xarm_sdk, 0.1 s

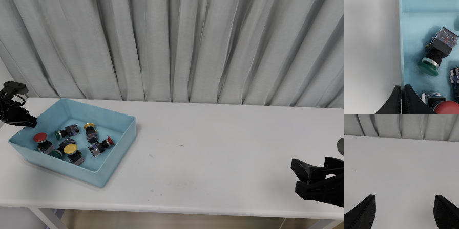R 226 -273 258, 87 9 -48, 9 -100 -2, 59. L 484 449 96, 39 -19 -90, -33 -94 6, 3. Camera 10 -5 567, 75 -1 -66, 0 -100 2
right.set_servo_cartesian([225.6, -273.3, 258.0, -177.2, -61.1, 2.7])
right.set_gripper_position(499)
left.set_servo_cartesian([484.3, 448.9, 95.9, 176.4, -25.6, -17.9])
left.set_gripper_position(27)

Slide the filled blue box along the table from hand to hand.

right.set_servo_cartesian([225.0, -273.6, 258.1, -178.8, -61.1, 4.8])
right.set_gripper_position(504)
left.set_servo_cartesian([483.5, 448.7, 97.0, 177.3, -25.2, -18.8])
left.set_gripper_position(354)
